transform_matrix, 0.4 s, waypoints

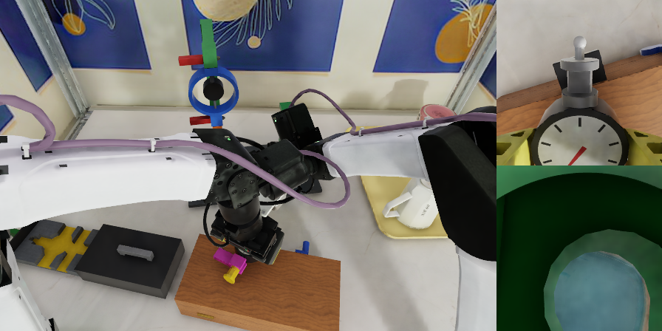R 469 -83 84, 75 2 -66, 4 -100 0, 73. L 209 10 104, 15 -8 -99, -45 -89 0, 56. Camera -81 -9 606, 70 4 -71, 5 -100 -1
right matrix: 0.655 0.036 0.755 0.469 0.026 -0.999 0.025 -0.083 0.755 0.004 -0.655 0.084; gripper: 0.073
left matrix: 0.879 -0.453 0.151 0.209 -0.446 -0.892 -0.080 0.010 0.171 0.003 -0.985 0.104; gripper: 0.056

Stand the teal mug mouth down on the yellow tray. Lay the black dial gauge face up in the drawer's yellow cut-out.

right matrix: 0.637 0.046 0.770 0.450 0.028 -0.999 0.036 -0.084 0.770 -0.002 -0.638 0.102; gripper: 0.054
left matrix: 0.963 -0.207 0.174 0.243 -0.200 -0.978 -0.057 0.063 0.182 0.021 -0.983 0.116; gripper: 0.045
